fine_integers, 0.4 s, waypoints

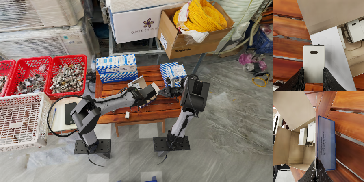R 312 -185 65, 21 85 -48, 34 -52 -78, 1. L 253 -33 98, 46 5 -89, 20 -98 5, 22. Camera -166 -27 983, 48 -1 -88, -3 -100 -1
31151,-18456,6530,-20831,-2376,-4378,139,25270,-3270,9765,-30318,-3242,-7491,2231

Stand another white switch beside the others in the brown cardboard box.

31157,-18452,6524,-20831,-2386,-4382,0,26220,-4728,10458,-28717,-6839,-7045,1538
